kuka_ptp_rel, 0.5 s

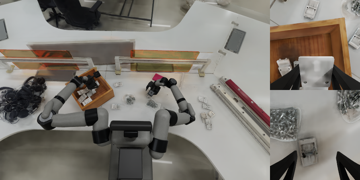R joints -24 46 -24 -97 -21 -44 -85, 436 -147 106, -11 37 -92, 48 83 28, 61. L joints -26 91 -22 -125 43 37 -46, 434 297 212, 27 -38 -88, -84 -55 -2, 44. Camera -163 -9 1229, 48 -1 -88, 2 -100 2

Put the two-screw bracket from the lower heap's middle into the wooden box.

R: PTP_REL {A1 -6.24, A2 -3.17, A3 -10.46, A4 -0.45, A5 -19.53, A6 3.29, A7 -0.35}
R: GRIP(62.3)
L: PTP_REL {A1 3.77, A2 -11.08, A3 -1.68, A4 5.63, A5 -13.11, A6 9.57, A7 0.25}
L: GRIP(0.0)
